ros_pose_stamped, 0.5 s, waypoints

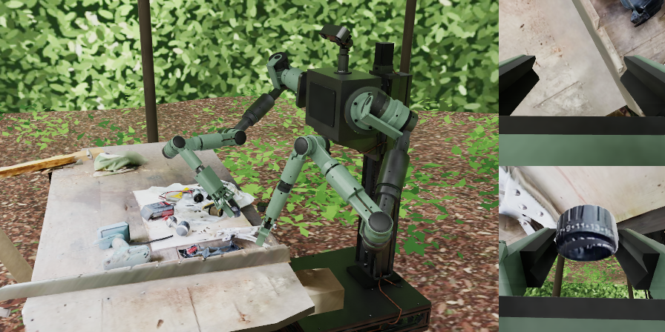R 394 12 69, -52 42 -74, -60 -80 -3, 49. L 418 365 135, 29 -20 -94, -57 -82 -1, 70. Camera 943 1676 888, -32 -88 -34, -94 35 0
right_pose: {position: {x: 0.3937, y: 0.0121, z: 0.0688}, orientation: {x: -0.887, y: 0.292, z: 0.333, w: 0.129}}
right_gripper: {position: 0.0494}
left_pose: {position: {x: 0.4179, y: 0.3646, z: 0.1349}, orientation: {x: 0.938, y: -0.297, z: 0.172, w: 0.051}}
left_gripper: {position: 0.0700}

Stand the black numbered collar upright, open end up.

right_pose: {position: {x: 0.3882, y: 0.0093, z: 0.0251}, orientation: {x: -0.869, y: 0.317, z: 0.358, w: 0.128}}
right_gripper: {position: 0.0383}
left_pose: {position: {x: 0.4181, y: 0.3646, z: 0.1351}, orientation: {x: 0.938, y: -0.296, z: 0.172, w: 0.051}}
left_gripper: {position: 0.0716}
